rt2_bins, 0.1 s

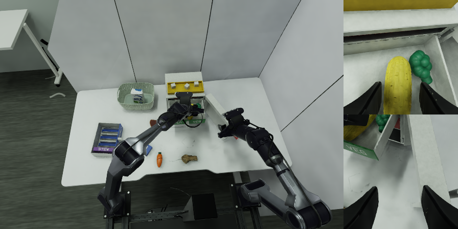R 274 -218 228, 61 25 -75, 36 -93 -1, 48. L 394 -80 178, 48 -34 -81, -25 -94 25, 42. Camera -99 32 1038, 48 -1 -88, -7 -100 -2

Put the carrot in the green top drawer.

0 121 146 124 127 131 124 132 124 138 137 128 126 127 152
